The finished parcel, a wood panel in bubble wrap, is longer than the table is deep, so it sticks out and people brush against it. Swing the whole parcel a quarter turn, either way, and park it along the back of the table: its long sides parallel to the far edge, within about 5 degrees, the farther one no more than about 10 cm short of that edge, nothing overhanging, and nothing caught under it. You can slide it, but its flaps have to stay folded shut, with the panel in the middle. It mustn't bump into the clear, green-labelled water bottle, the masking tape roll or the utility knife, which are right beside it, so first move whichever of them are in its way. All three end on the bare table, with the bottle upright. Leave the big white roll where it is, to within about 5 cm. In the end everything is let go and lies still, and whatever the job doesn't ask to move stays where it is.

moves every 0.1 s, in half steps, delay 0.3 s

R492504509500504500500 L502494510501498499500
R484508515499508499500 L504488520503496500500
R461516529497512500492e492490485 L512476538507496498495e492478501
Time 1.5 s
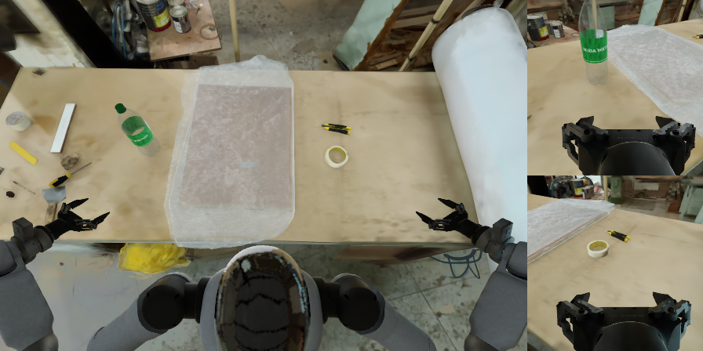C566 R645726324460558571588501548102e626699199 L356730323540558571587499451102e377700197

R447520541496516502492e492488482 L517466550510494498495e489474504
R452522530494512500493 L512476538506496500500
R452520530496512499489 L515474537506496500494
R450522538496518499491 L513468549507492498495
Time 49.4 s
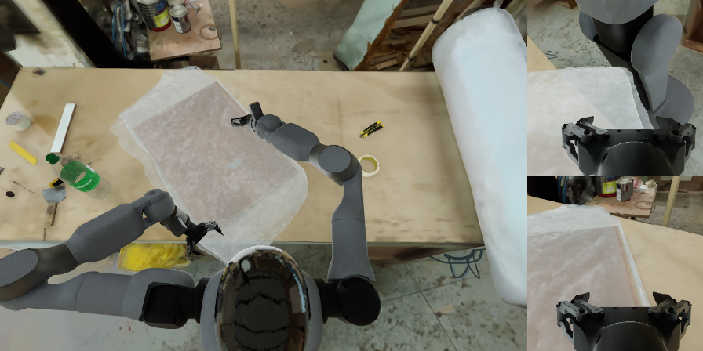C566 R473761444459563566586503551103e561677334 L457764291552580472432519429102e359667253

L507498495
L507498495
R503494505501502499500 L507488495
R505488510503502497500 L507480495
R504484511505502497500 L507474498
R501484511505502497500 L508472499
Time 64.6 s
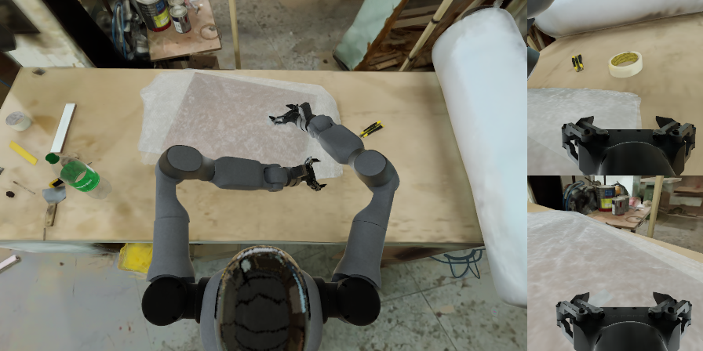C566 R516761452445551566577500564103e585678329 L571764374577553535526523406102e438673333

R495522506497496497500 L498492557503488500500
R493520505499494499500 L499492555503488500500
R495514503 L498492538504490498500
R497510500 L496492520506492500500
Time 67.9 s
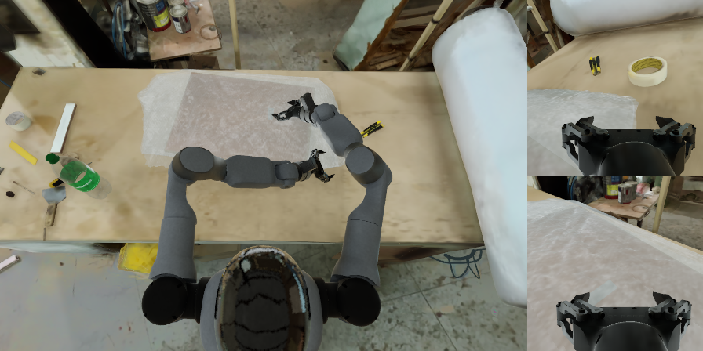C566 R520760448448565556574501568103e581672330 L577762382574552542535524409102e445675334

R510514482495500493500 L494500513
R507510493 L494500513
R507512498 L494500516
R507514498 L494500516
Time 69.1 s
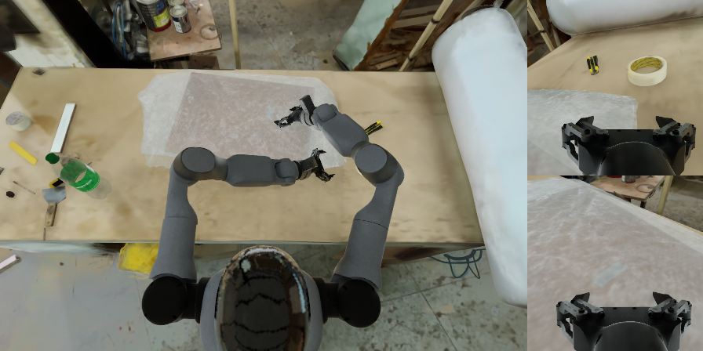C566 R521762444451569553573500568103e585668329 L578764383574553541534523409102e446677334

R507520501496498496500 L494492564504488498500
R506520505496496496500 L493492568504488498500
R506520508 L490492571506488500500
R506520511 L489494573504486501500
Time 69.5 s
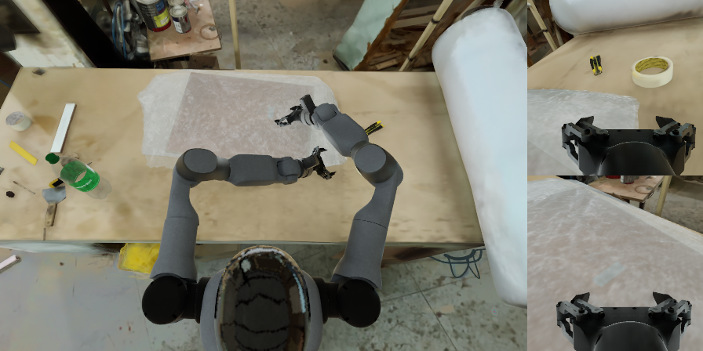C566 R522762445451569552573500568103e583670329 L580764388574552543536523410102e448679334

R506520511497498497500 L489494576504486501500
R506520511497496497500 L488494577504486498500
R507520507 L486494570504486498500
R507520504 L483494562504488501500
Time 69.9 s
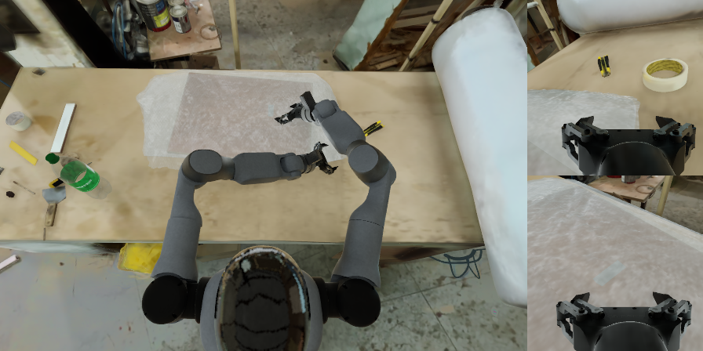C566 R522762449450569552572500569103e580672331 L582763394572552546539523411102e451681334

R507514501 L481494539504490501500
R507508501 L480492522504490501500
R506508500 L478494518504492501500
R507502501 L482494514
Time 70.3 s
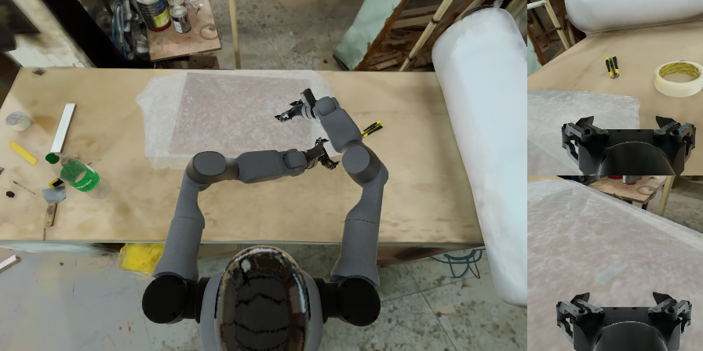C566 R522762451449570551571501570103e577675332 L583763399571551549543523413102e453683333

R507498501 L485496508
R506496502 L487496502
R503492503 L493498496e499486501
R502490504 L497498492e500486500
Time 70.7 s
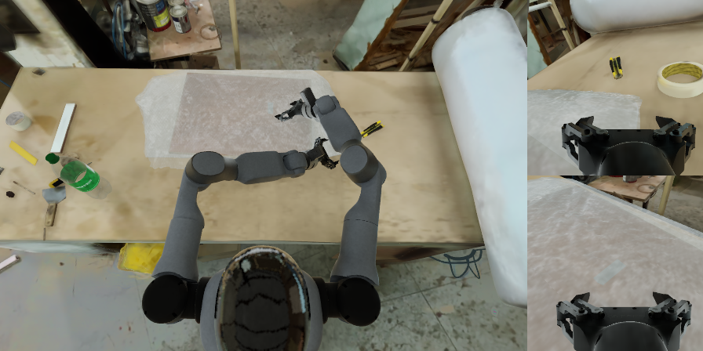C566 R523761451450571550571501570103e576675332 L582762399569551551545525414102e452683333

R502488504 L498500490
R503492503 L499502489
R503494503 L498502496
hold
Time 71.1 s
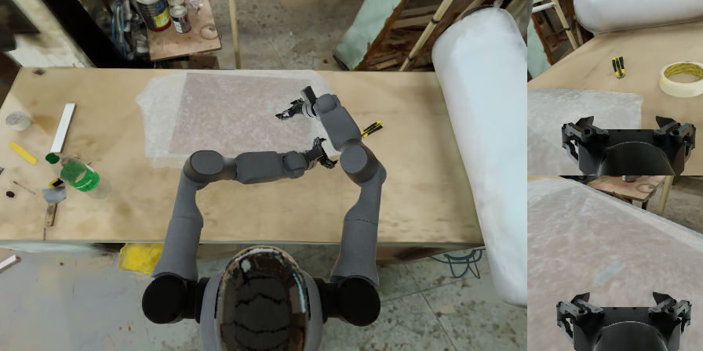C566 R523760452450571550571501570103e576675332 L581761398569551552546525415102e452681334

L495500503
L496500502
L497502503
L497502503
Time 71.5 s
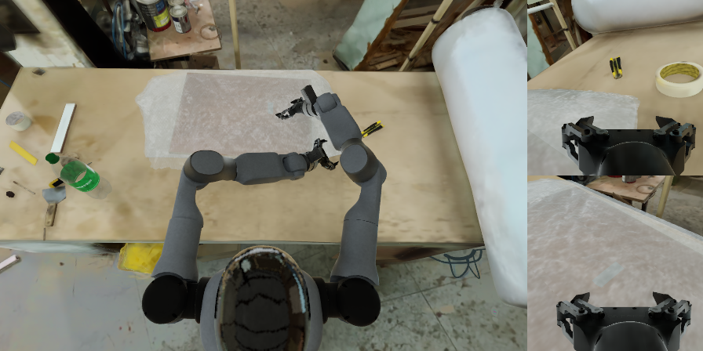C566 R523759452450571550571501570103e577673331 L581761397569551552546525415102e450681334

L497502503
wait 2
R504494496 L494496498
R511488491 L488490492
R527470481 L478478483
R538458472 L471470472
R542446468 L471466464
R540448464 L474466461
R536454468 L478470464
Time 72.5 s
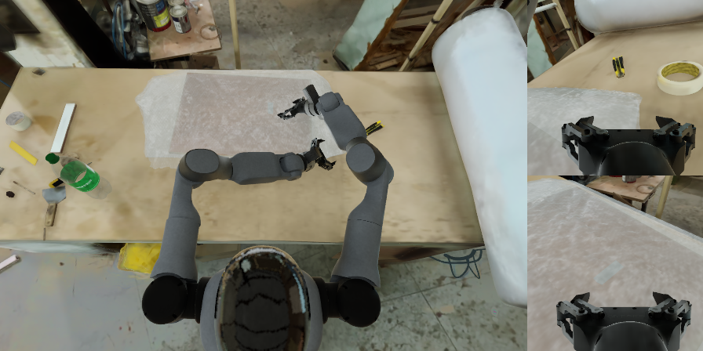C566 R527754449451571550571500570103e581668329 L576758396568551553547526415102e446678334

R536454468 L477470466
R536456468 L475470465
R535458472e546474469 L478472467
R523474480e533488478 L490482475
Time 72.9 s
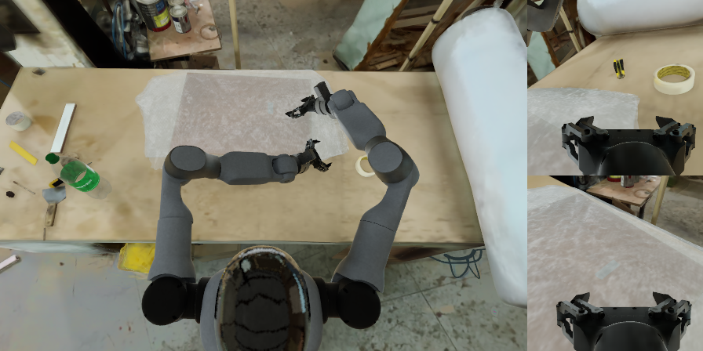C566 R534744442450571550571500570103e592658324 L570752391568551553546525415102e438673333

R513476485 L492486479
R513478485 L490484481
R516478488 L491484484
R513484488 L495486485
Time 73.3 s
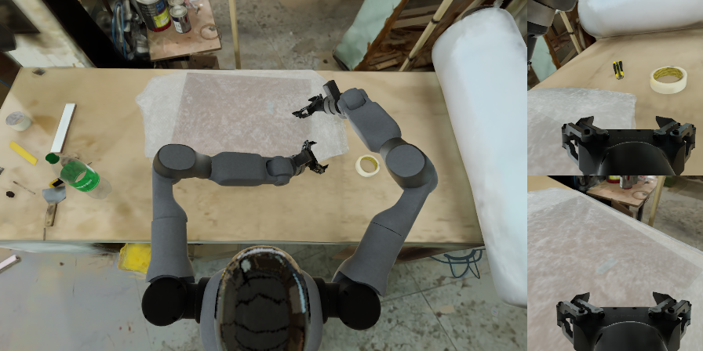C566 R540738438451571550571500570103e598653319 L566748387568551552546525415102e433670333

R511488488 L495490488
R509490492 L496490489
R507494495 L498494490
R509494492 L496490489
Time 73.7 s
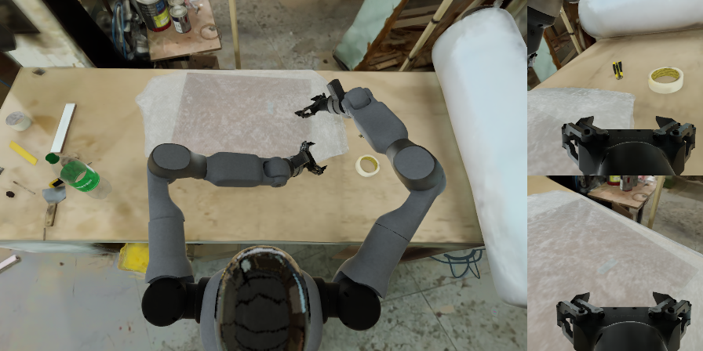C566 R542734436450571550571500570103e601651317 L564746385568551552546525415102e430669332

R512488489 L492488488
R509490492 L495490490
R505496497 L501496493
R503504497 L502498494
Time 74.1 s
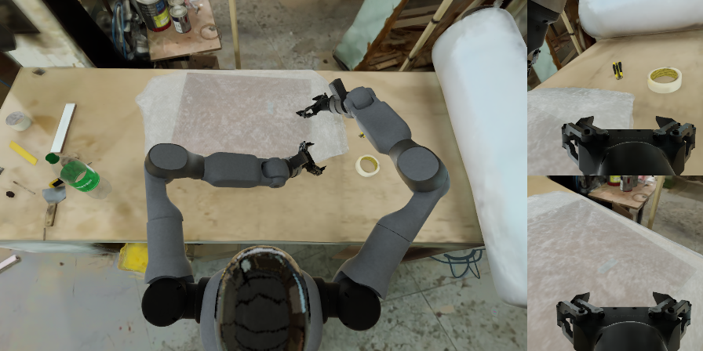C566 R544732435450571550571500570103e602650316 L562745384568551552546525415102e429668332

R501502499 L502496494
R501502499 L503498497
hold
hold
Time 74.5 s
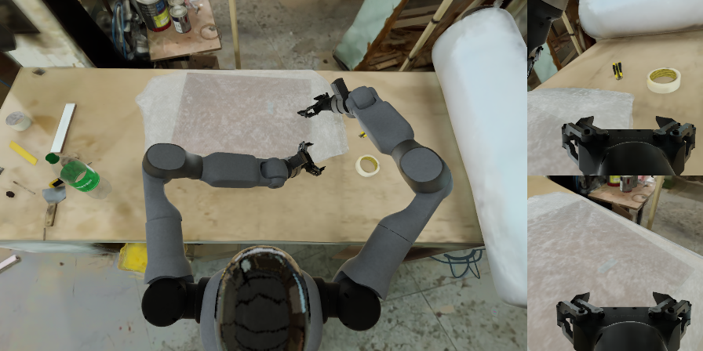C566 R544732434450571550571500570103e603649315 L562744383569551552546525415102e428667332

hold
hold
hold
hold
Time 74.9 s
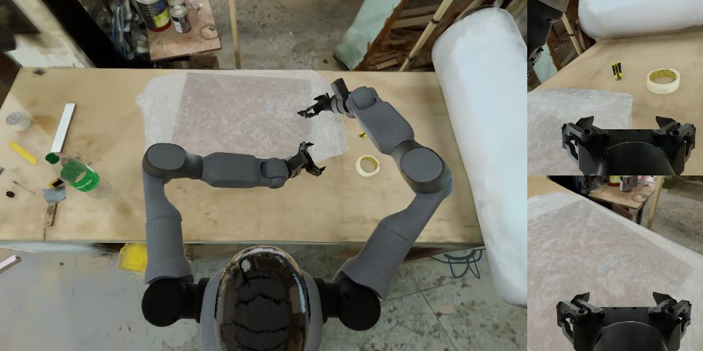C566 R544732434450571550571500570103e603649315 L562744383569551552546525415102e428667332

hold
hold
hold
hold
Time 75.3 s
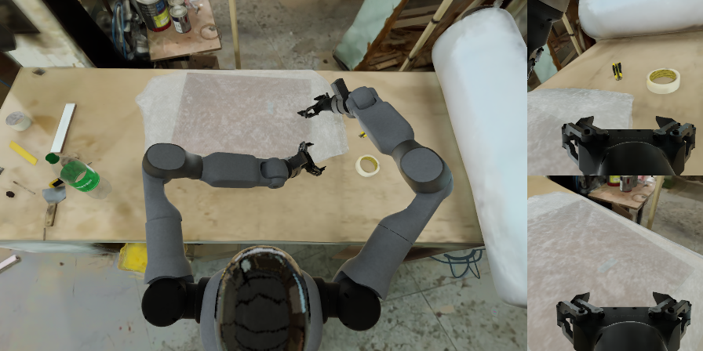C566 R544732434450571550571500570103e603649315 L562744383569551552546525415102e428667332

hold
hold
hold
hold
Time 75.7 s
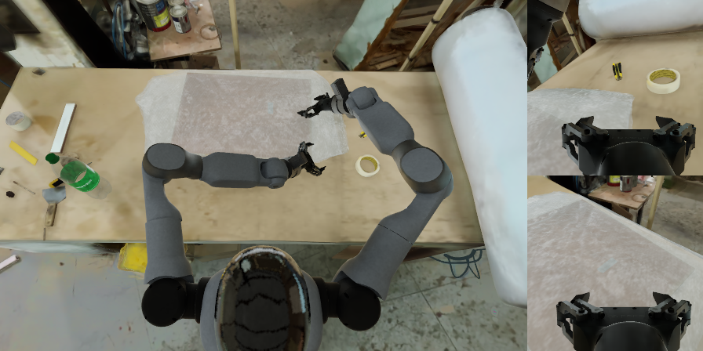C566 R544732434450571550571500570103e603649315 L562744383569551552546525415102e428667332

done
